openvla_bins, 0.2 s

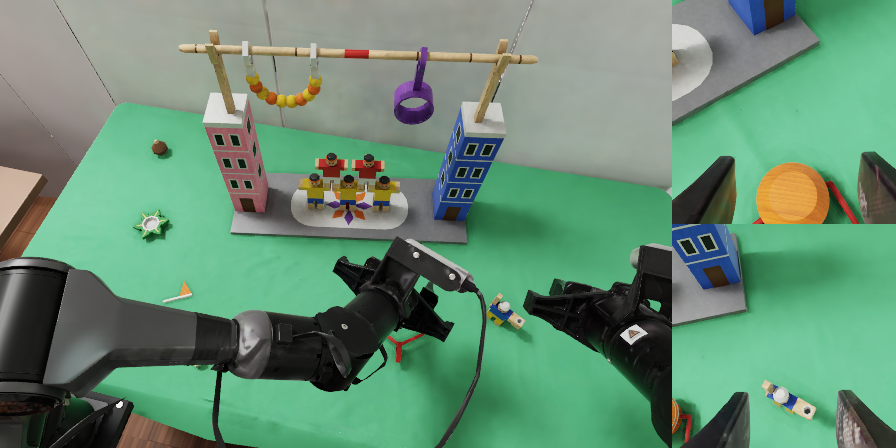R 282 81 518, 8 -22 97, 97 22 -3, 37. L 102 77 621, 45 -20 87, 82 49 -31, 51. Camera 724, 0 -51 -86

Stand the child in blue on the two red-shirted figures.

135 140 113 119 136 134 96 147 136 132 133 132 131 132
